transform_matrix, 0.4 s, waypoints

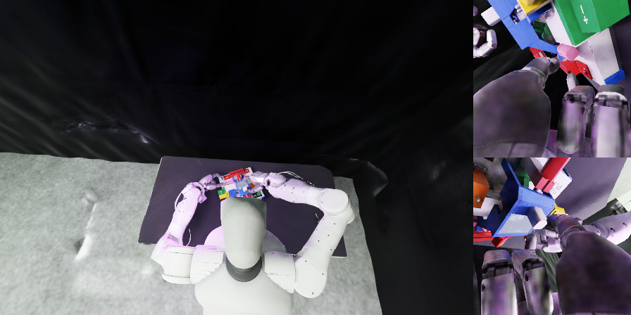R 454 -11 154, -18 47 -87, -94 -33 1, 29, tips -39 -76 199, -36 -110 197, -18 -75 99, 1 -78 91, 19 -87 80. L 513 143 78, 15 -87 -47, 89 33 -32, 21, tips -42 81 195, -40 109 196, -17 75 101, 3 76 93, 21 82 84. Camera -86 36 1324, 53 2 -85, 8 -100 2
right matrix: 0.282 -0.943 -0.177 0.454 -0.820 -0.333 0.466 -0.011 -0.498 0.013 -0.867 0.154; gripper: 0.029; thumb: -0.039 -0.076 0.199; index: -0.036 -0.110 0.197; middle: -0.018 -0.075 0.099; ring: 0.001 -0.078 0.091; little: 0.019 -0.087 0.080
left matrix: -0.433 0.888 0.155 0.513 0.365 0.329 -0.871 0.143 -0.824 -0.320 -0.467 0.078; gripper: 0.021; thumb: -0.042 0.081 0.195; index: -0.040 0.109 0.196; middle: -0.017 0.075 0.101; ring: 0.003 0.076 0.093; little: 0.021 0.082 0.084

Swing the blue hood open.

right matrix: 0.281 -0.943 -0.175 0.469 -0.821 -0.331 0.465 -0.010 -0.497 0.013 -0.868 0.174; gripper: 0.000; thumb: -0.032 -0.091 0.190; index: -0.030 -0.095 0.189
left matrix: -0.435 0.886 0.158 0.513 0.361 0.333 -0.871 0.143 -0.825 -0.322 -0.465 0.078; gripper: 0.022; index: -0.040 0.109 0.195
